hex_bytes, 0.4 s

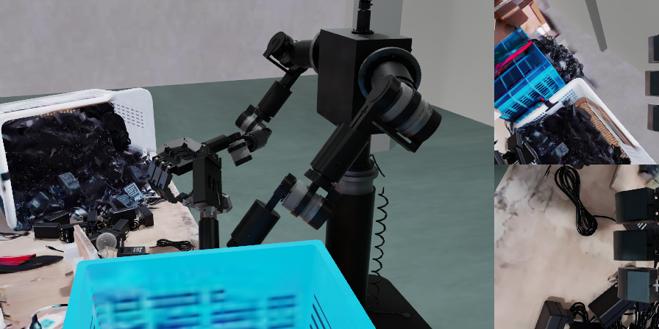R -216 724 1656, -1 99 11, 99 0 12, 38, tips -111 -64 132, -105 -107 132, -81 -126 132, -58 -145 125. L -191 563 1398, -88 34 34, -31 -94 13, 80, tips -112 53 139, -133 143 138, -108 163 138, -83 182 130. Base. Camera 887, 0 34 94, 100 0 0

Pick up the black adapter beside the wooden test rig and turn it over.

800800800800800800AC78008008008008008008008008008008008008008008008008008004E38008008008008008008008008008008008008E38627F5
